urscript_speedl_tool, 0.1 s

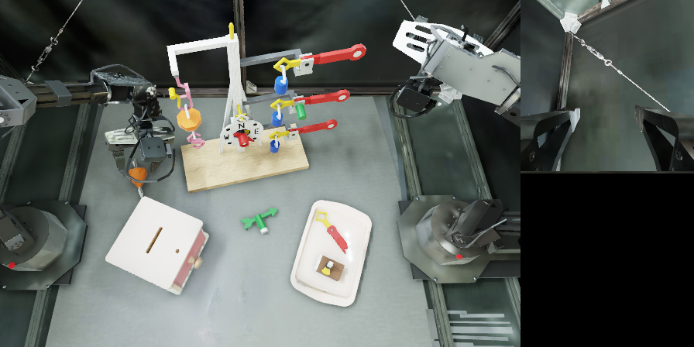R 348 490 510, 40 55 73, -88 0 48, 62. L -292 792 371, -22 83 -50, 82 44 36, 62. Camera 821, 1 91 42, 100 -1 0

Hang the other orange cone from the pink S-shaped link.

speedl(in_tool([0.000, 0.000, 0.000, 0.00, 0.00, 0.00]), a=5) # right
rq_move(6) # right
speedl(in_tool([0.000, 0.000, 0.000, 0.00, 0.00, 0.00]), a=5) # left
rq_move(0) # left
